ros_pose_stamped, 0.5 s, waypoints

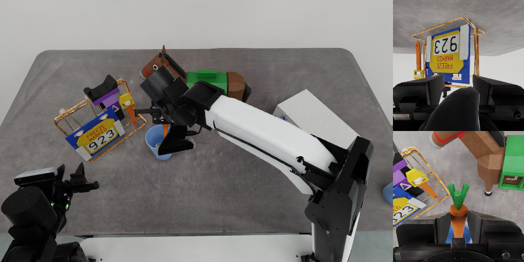R 362 84 201, 56 30 -77, 20 -95 -22, 24. L 228 328 139, 91 11 -40, -12 99 -1, 43. Camera -5 8 695, 52 -1 -85, -1 -100 0
right_pose: {position: {x: 0.3620, y: 0.0843, z: 0.2010}, orientation: {x: -0.939, y: -0.062, z: -0.308, w: 0.137}}
right_gripper: {position: 0.0240}
left_pose: {position: {x: 0.2280, y: 0.3275, z: 0.1392}, orientation: {x: -0.052, y: 0.836, z: 0.029, w: 0.545}}
left_gripper: {position: 0.0432}

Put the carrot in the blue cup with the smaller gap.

right_pose: {position: {x: 0.3683, y: 0.1275, z: 0.1987}, orientation: {x: -0.899, y: -0.231, z: -0.361, w: 0.092}}
right_gripper: {position: 0.0000}
left_gripper: {position: 0.0424}
